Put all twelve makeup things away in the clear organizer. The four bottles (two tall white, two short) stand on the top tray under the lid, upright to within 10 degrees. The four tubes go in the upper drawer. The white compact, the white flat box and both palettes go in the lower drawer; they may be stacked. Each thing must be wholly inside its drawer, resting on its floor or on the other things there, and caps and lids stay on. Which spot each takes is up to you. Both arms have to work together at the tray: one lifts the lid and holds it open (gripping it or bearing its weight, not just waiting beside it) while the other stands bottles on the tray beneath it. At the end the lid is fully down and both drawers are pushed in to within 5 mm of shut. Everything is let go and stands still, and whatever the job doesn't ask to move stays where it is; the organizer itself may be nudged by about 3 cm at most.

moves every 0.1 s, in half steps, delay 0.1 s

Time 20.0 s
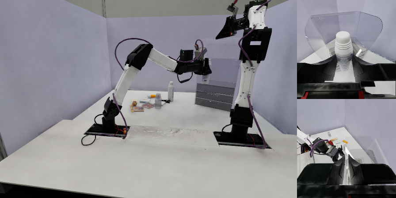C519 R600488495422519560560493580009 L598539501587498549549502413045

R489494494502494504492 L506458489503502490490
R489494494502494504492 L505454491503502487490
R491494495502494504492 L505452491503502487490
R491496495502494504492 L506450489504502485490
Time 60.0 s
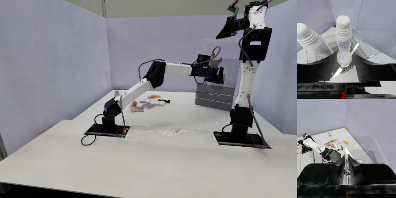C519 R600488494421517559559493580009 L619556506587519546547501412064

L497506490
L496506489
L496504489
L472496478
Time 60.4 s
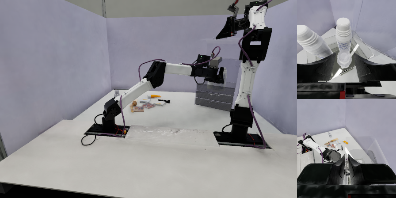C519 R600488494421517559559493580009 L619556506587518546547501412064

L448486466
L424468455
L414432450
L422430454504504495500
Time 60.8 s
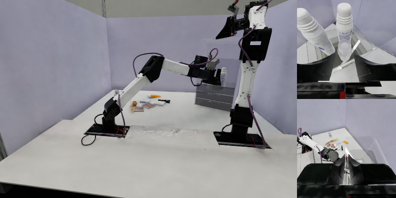C519 R600488494421517559559493581009 L609556501586522546547500412064

L423432459505502494523
L420440462504500495523
L413450465503498500517
L431460474
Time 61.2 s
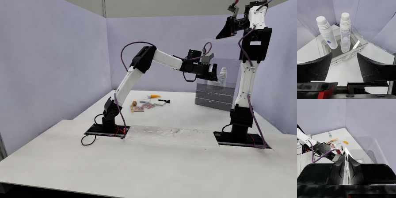C519 R600488494421517559559493581009 L598548496586520546547500412086

L429456477503496500500
L422460479503492500500
L406470477500490503500
L424474480500492503500
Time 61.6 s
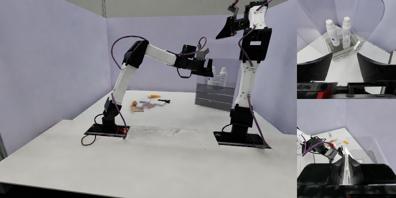C519 R600488494421517559559493581009 L590543493585519549549500413086

L422468482500492500500
L418474481500492503500
L405488476497490508500
L422492479497492508500
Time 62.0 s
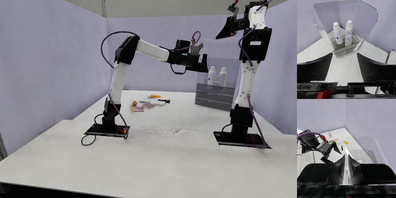C519 R600488494421517559559493581009 L579534490584516552553500415086

L419488480498492506500
L415494479497490508500
L403508477493490512500
L420512482493492512500
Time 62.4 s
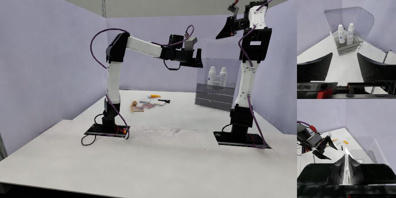C519 R600488494421517559559493581009 L571528488582514555556500417086

L417508483494490511500
L410516485493488512500
L397528485493486515500
L415530489493488515500
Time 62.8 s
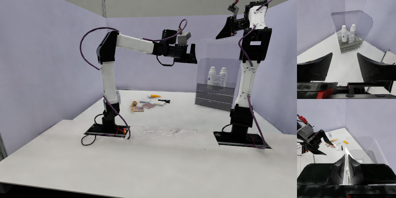C519 R600488494421517559559493581009 L560522485580513558559500419086

L411526490493486512500
L408530491493482512500
L396542489490480515500
L414542493492484517500
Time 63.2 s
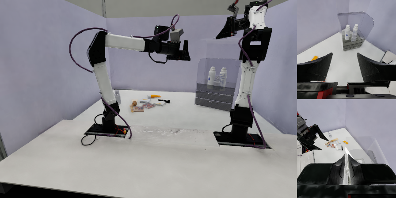C519 R600488494421517559559493581009 L549518482577513563563499423086

L411540493492482514500
L408548496493480515500
L395560494491478518500
L414556496492482517500
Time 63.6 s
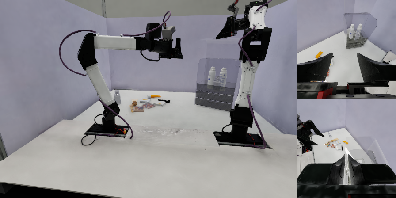C519 R600488494421517559559493581009 L537516480572512568569499427086

L411550496492480514500
L410556498490478515500
L398566496489476517500
L417564498491480518500
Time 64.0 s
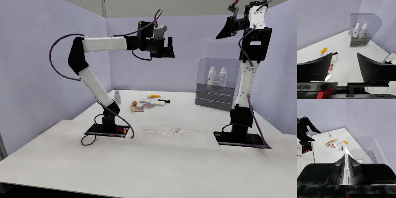C519 R600488494421517559559493581009 L525515479566512574575498433086

L414560496492478517500
L414562496491478518500
L403570494489476520500
L421566496488480518500
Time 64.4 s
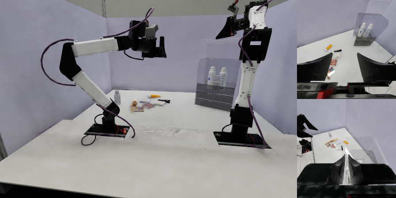C519 R600488494421517559559493581009 L511514477559511580581497441086

L418562497489480517500
L417566498488478518500
L404568496488476521500
L424570496488480521500
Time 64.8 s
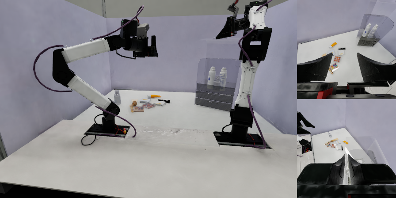C519 R600488494421517559559493581009 L499514475551511585586496449086

L420566495489480520500
L420568495487480520500
L408572496485476522500
L430572498485482522500
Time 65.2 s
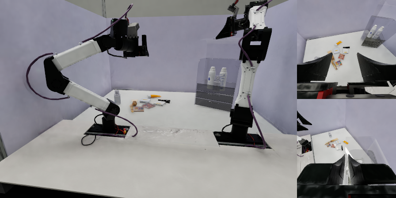C519 R600488494421517559559493581009 L488513474544509589590495456086

L430576498487482520500
L428580501487482520500
L416588503485482519500
L442580500486490517500
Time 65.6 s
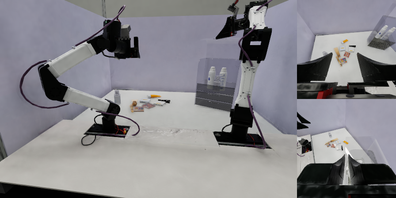C519 R600488494421517559559493581009 L471516475526510596596495474086

L459590503485498519500
L475604509484506518500
L465616518482504516500
L477594513486508512500
